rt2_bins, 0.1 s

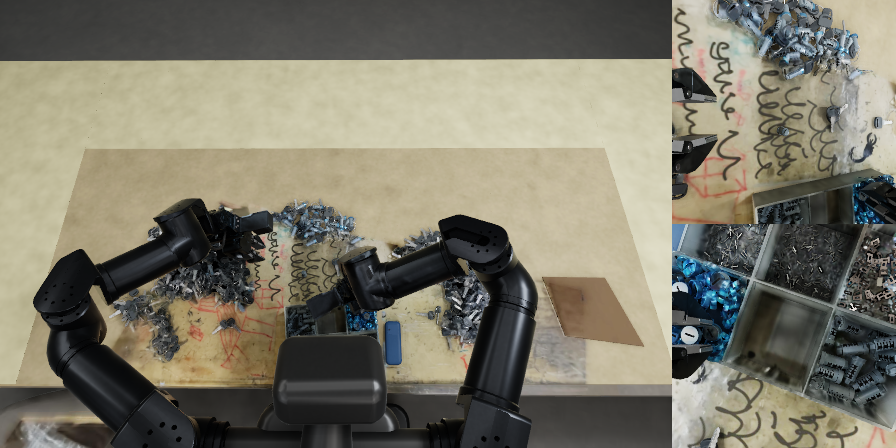R 333 -61 63, 0 0 -100, 90 43 0, 17. L 460 201 121, 0 -40 -92, -100 -5 2, 29. Camera 24 -17 1225, 43 1 -90, 1 -100 0

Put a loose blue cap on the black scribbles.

0 128 128 128 128 128 128 230 128 128 128 128 128 128 184
